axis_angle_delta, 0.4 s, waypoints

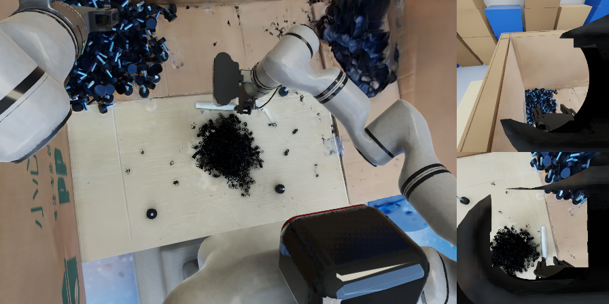R 351 -82 42, 0 0 -100, 99 -17 0, 27. L 427 223 372, 56 -9 -82, -14 -99 1, 62. Camera 178 178 857, 6 -25 -97, -16 -96 24

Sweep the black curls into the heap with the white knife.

right position: -0.2 0.0 -3.1; rotation: -0.02 0.26 -0.97 0.5; gripper: 2.6
